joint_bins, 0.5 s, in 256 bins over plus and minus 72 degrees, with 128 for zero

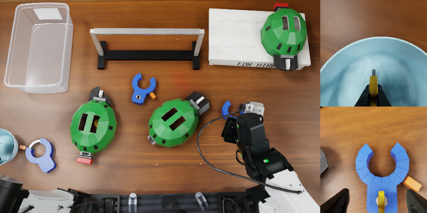R joints 16 50 18 -17 15 25, 246 -217 72, 66 -6 -75, -19 -98 -10, 59. L joints 73 101 56 -32 26 50, 181 548 43, 49 6 -87, 29 -95 11, 6. Camera 30 32 894, 31 -1 -95, -2 -100 0

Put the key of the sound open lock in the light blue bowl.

128 128 128 128 128 128 161 128 128 128 127 128 128 0
